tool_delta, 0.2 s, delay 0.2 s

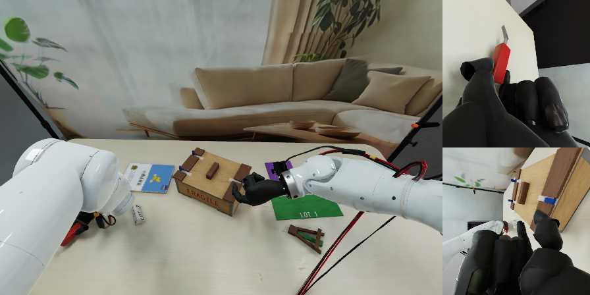R 59 551 389, -41 69 60, 90 19 40, 29, tips -8 -133 192, -6 -169 190, -20 -127 109, -5 -129 101, 11 -125 93. L -508 677 294, -34 70 -62, -88 -2 47, 21, tips -21 121 189, -25 152 183, -33 122 110, -15 126 104, -3 128 97. Camera 704, -1 70 72, 100 1 0

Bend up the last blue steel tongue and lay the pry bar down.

R500500500500500500503t500500500i501501500 L499503500499500500483t500500500i500500500
